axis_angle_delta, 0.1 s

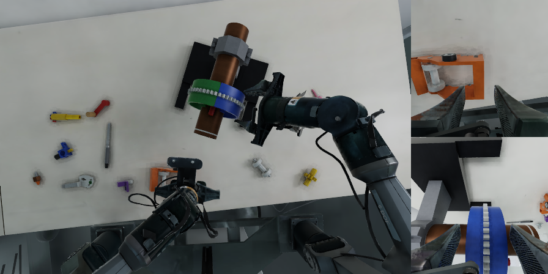R 375 -115 177, 22 56 -80, -93 36 -1, 72. L 169 41 90, -1 0 -100, -11 -99 0, 44. Camera 296 -17 696, 2 1 -100, -5 -100 -1

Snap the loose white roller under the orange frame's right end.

right position: 0.0 0.0 0.0; gripper: 7.2
left position: 0.2 0.0 -1.1; rotation: 0.82 -0.58 -0.01 0.6; gripper: 4.4
